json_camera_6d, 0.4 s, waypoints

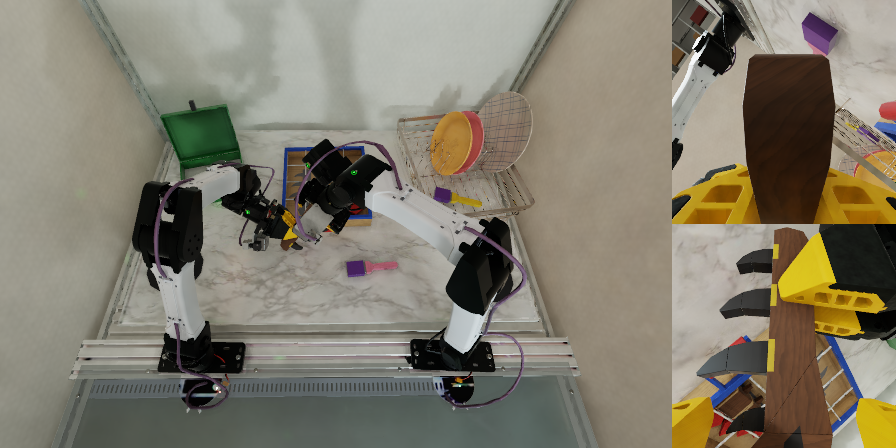R -49 -26 774, -41 25 88, -77 -61 -18, 73. L -106 18 825, 87 47 14, 5 -38 92, 21. Camera 854, 2 -51 -86
{"right": {"position": [-0.049, -0.026, 0.774], "rotation": [-0.494, 0.750, -0.439, -0.768, -0.614, -0.184], "gripper": 0.073}, "left": {"position": [-0.106, 0.018, 0.825], "rotation": [-0.486, 0.797, 0.359, 0.054, -0.383, 0.922], "gripper": 0.021}}

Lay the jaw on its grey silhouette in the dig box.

{"right": {"position": [-0.063, -0.024, 0.799], "rotation": [-0.487, 0.765, -0.422, -0.764, -0.607, -0.217], "gripper": 0.073}, "left": {"position": [-0.106, 0.018, 0.825], "rotation": [-0.486, 0.797, 0.359, 0.054, -0.383, 0.922], "gripper": 0.000}}
